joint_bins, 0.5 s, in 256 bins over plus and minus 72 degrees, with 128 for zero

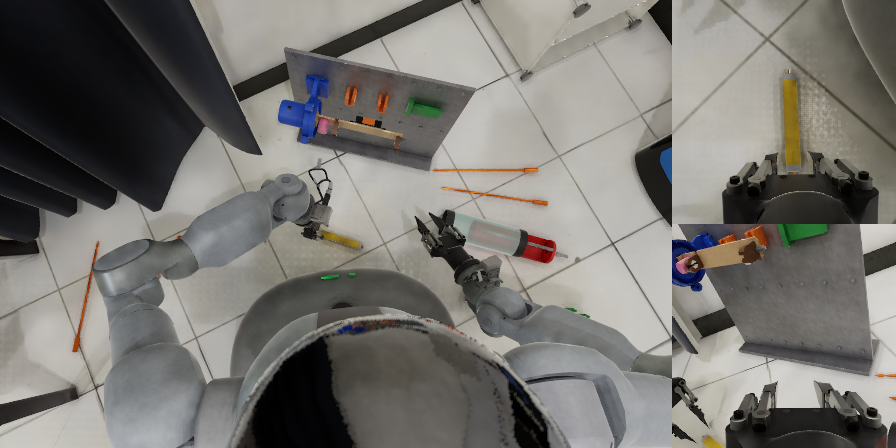R joints -81 27 -16 107 59 22 13, 325 -213 204, 79 37 -49, 25 -92 -30, 40. L joints 25 -61 48 -76 17 21 55, 330 40 55, -10 -24 -97, -93 37 0, 32. Camera 123 19 1268, 18 -1 -98, -6 -100 0

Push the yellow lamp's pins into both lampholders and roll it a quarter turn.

128 128 128 128 128 128 128 109 130 122 129 139 129 124 123 81
